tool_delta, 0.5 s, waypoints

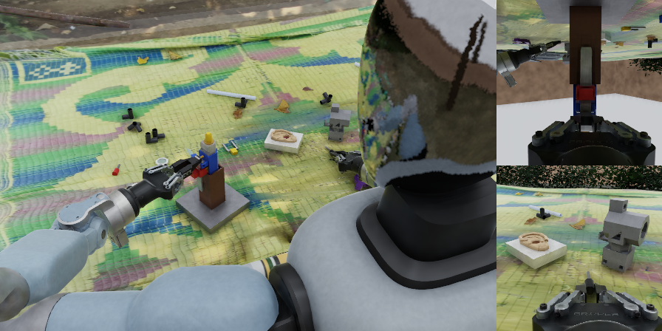R 247 876 1050, -36 40 84, 92 -2 40, 12. L -125 702 811, 70 -1 71, -71 -1 70, 16. Camera 883, 0 66 75, 100 0 0

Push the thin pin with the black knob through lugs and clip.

R538469470506501505488 L500500500500500500484
